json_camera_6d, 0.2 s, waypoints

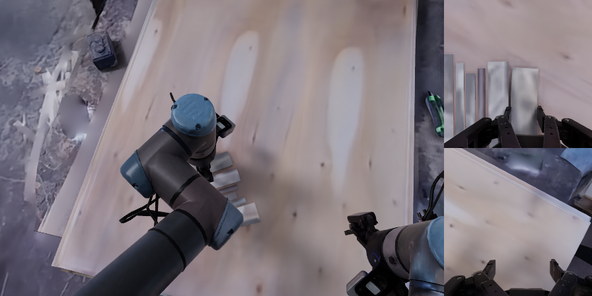R 274 215 631, -1 34 94, 27 91 -33, 87. L -51 46 830, 0 34 94, -28 -90 33, 46. Camera 907, 0 -34 -94
{"right": {"position": [0.274, 0.215, 0.631], "rotation": [0.962, -0.253, 0.098, 0.271, 0.905, -0.327], "gripper": 0.087}, "left": {"position": [-0.051, 0.046, 0.830], "rotation": [-0.961, 0.259, -0.096, -0.276, -0.904, 0.326], "gripper": 0.046}}

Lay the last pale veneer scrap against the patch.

{"right": {"position": [0.274, 0.215, 0.631], "rotation": [0.963, -0.252, 0.097, 0.270, 0.905, -0.327], "gripper": 0.087}, "left": {"position": [-0.051, 0.049, 0.835], "rotation": [-0.961, 0.259, -0.097, -0.276, -0.904, 0.327], "gripper": 0.057}}
